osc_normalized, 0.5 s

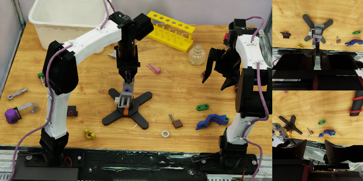R 247 -259 169, 21 28 -94, -18 -93 -31, 67. L 243 52 191, 18 0 -98, 9 -100 2, 12. Camera -668 0 1199, 64 2 -77, 3 -100 0

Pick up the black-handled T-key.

[-0.048, -0.171, -0.017, -0.205, -0.300, 0.192, -0.50, 0.002, 0.004, -0.002, 0.000, 0.000, -0.002, 1.00]
